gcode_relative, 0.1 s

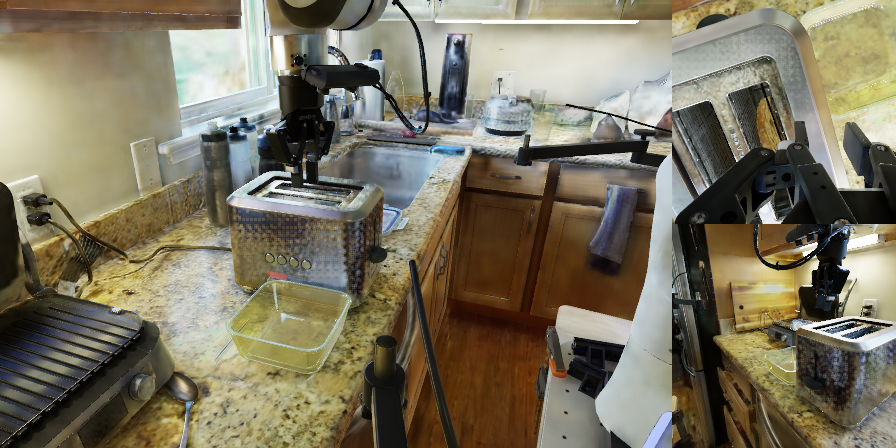R 549 11 245, -6 7 -100, 20 98 6, 34. Camera 180 620 482, 42 -81 -41, -89 -46 0

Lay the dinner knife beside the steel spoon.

G91 G1 X4.3 Y-14.2 Z0.0 A0.0 B0.0 C1.3 S34.4
